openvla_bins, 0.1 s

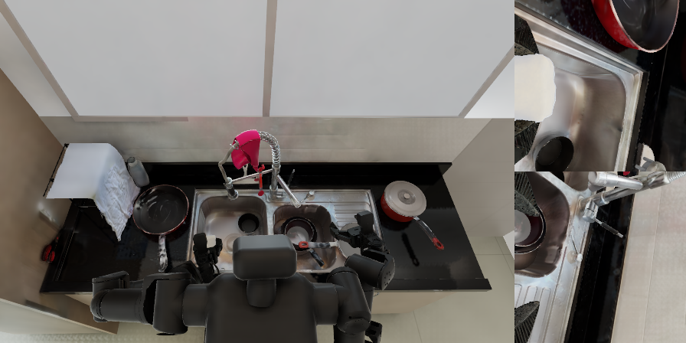R 342 188 1264, -22 -34 91, 96 -24 14, 95. L -220 313 1405, -11 -25 96, 98 -21 6, 64. Camera 1569, 2 -56 -83

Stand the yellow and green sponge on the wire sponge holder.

128 128 128 128 128 128 255 136 136 131 135 128 137 165
